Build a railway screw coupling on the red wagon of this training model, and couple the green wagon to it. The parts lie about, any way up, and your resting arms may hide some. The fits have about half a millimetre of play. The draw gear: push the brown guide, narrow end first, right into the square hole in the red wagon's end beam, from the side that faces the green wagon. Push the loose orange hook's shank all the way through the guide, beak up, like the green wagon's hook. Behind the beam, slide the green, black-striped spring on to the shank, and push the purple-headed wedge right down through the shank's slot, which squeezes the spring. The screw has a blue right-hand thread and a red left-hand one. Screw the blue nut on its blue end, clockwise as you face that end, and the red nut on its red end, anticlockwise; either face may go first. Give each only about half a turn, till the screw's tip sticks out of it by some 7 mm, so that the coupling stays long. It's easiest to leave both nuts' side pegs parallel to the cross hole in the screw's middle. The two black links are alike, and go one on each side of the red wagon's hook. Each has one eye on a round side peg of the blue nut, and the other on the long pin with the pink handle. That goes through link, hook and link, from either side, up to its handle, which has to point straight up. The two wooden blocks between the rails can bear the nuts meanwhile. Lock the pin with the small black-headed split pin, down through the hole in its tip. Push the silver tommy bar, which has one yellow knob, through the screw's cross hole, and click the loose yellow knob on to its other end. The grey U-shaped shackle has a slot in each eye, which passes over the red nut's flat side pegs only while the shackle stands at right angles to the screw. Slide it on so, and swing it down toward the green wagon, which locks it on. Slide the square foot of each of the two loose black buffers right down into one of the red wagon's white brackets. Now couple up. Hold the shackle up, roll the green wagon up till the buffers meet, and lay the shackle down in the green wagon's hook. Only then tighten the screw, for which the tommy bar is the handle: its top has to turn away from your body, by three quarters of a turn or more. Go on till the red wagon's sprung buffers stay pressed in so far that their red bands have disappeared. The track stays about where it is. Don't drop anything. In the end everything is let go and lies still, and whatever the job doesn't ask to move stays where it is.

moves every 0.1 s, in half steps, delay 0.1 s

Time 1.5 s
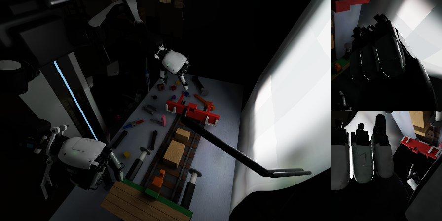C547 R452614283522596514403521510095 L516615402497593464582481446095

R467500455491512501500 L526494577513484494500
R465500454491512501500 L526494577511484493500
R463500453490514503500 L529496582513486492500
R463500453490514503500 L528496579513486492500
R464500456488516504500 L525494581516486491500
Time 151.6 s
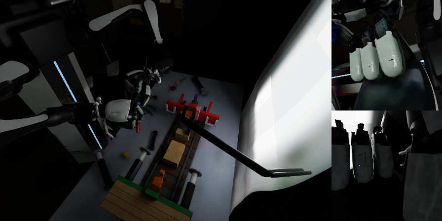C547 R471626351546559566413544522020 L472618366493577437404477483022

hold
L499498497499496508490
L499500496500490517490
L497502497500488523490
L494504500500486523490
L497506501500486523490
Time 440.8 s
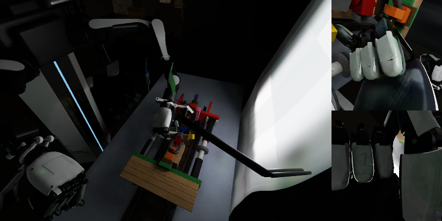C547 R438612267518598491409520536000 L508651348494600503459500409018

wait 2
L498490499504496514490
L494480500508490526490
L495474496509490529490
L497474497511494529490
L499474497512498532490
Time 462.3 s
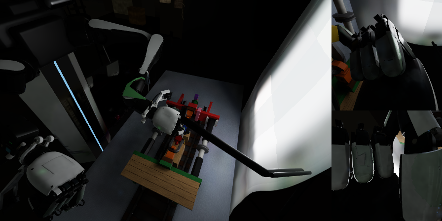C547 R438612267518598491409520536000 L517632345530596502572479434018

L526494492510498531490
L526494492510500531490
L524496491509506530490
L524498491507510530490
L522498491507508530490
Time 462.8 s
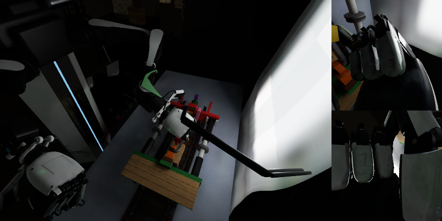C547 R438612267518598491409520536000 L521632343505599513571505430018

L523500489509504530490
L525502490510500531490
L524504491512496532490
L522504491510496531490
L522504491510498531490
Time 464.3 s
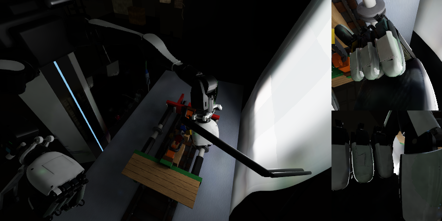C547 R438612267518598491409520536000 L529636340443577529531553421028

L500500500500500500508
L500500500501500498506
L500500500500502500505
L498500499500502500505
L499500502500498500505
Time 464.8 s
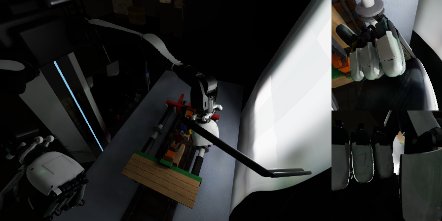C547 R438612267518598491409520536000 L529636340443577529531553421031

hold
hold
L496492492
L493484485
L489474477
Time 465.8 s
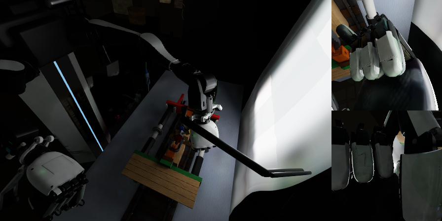C547 R438612267518598491409520536000 L526630334444578528531552420032

L502500505
hold
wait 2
L501480528498496493500
L502462556496490488500
L509444585494490481500
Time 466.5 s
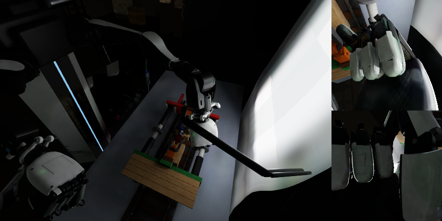C547 R438612267518598491409520536000 L525629337444578527535552422032

L515438605493488478500
L512450599494488481500
L507460589495490484500
L505466578495490484500
L500468574494490485500
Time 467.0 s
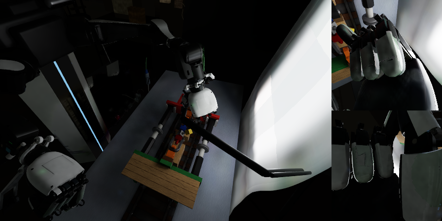C547 R438612267518598491409520536000 L528616359455588517553541426032

L502470575494490485500
L504472575494488485500
L502476579497486484500
L500476578497486484500
L501478577494488485500
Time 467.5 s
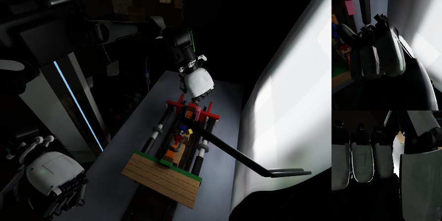C547 R438612267518598491409520536000 L528610374465593510564531430032

L500482578494488485500
L502486581495486484500
L500488580495486484500
L500490580494486485500
L499494582494484485500
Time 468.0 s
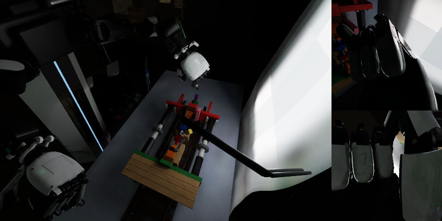C547 R438612267518598491409520536000 L529606393479598502575517437032

L500496580494484485500
L498500580494486485500
L497504582494486485500
L499506582494484485500
L499510582495484484500
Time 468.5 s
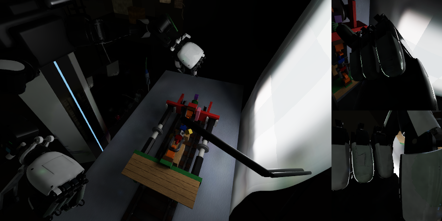C547 R438612267518598491409520536000 L529605412493600497584504446032

L500512580495484484500
L497514582494486485500
L498518580494486485500
L498518573496486488500
L498516567499490489500
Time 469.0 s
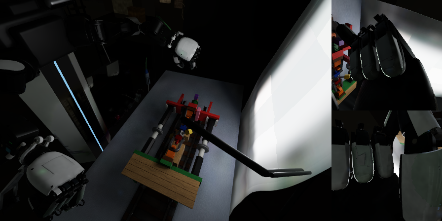C547 R438612267518598491409520536000 L530608429507599491589490457032

L499510546501492492500
L499508540503496492500
L500508532502496494500
L498506525506500496500
L500506523506498496500
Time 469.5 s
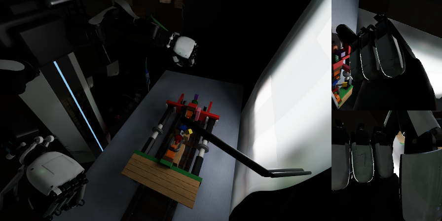C547 R438612267518598491409520536000 L530610437513599489591484462032

L500506517
L499506516507502498500
L499504515503500497500
L500504517
L499504521506500496500
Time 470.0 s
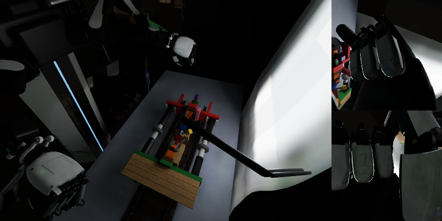C547 R438612267518598491409520536000 L530611440516598489591481464032

L500504519
L502504520508500496500
L502502513507500498500
L501500509
hold
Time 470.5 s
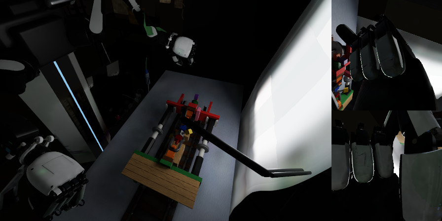C547 R438612267518598491409520536000 L530612443517598491591481464032

hold
R500500500500500500540 L500500500500500500536
R500500500500500500540 L500500500500500500536
R500500500500500500540 L500500500500500500528
R500500500500500500540 L500500500500500500516
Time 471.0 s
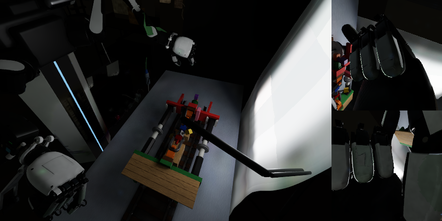C547 R438612267518598491409520536023 L530612443517598491591481464055

R500500500500500500540 L500500500500500500510
R500500500500500500530 L500500500500500500507
R500500500500500500520 L500500500500500500506
R500500500500500500513 L500500500500500500505
R500500500500500500509 L500500500500500500505
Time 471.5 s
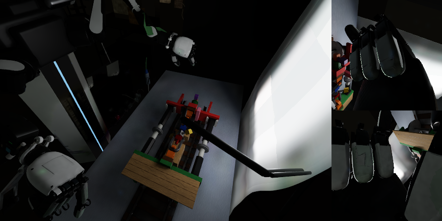C547 R438612267518598491409520536061 L530612443517598491591481464063

R500500500500500500507 L500500500500500500505
R500500500500500500505 L500500500500500500505
R500500500500500500505
R500500500500500500505
R500500500500500500505
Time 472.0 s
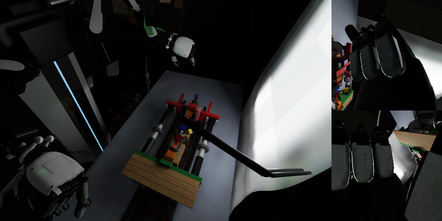C547 R438612267518598491409520536063 L530612443517598491591481464064

R500500500500500500505
hold
hold
hold
hold
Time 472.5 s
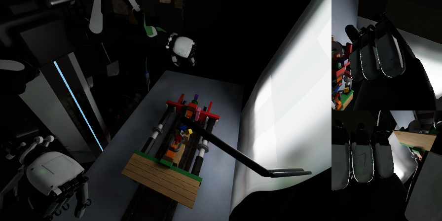C547 R438612267518598491409520536063 L530612443517598491591481464064

hold
hold
hold
hold
hold
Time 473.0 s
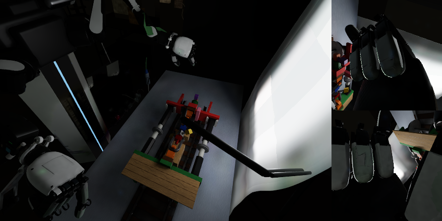C547 R438612267518598491409520536063 L530612443517598491591481464064

done
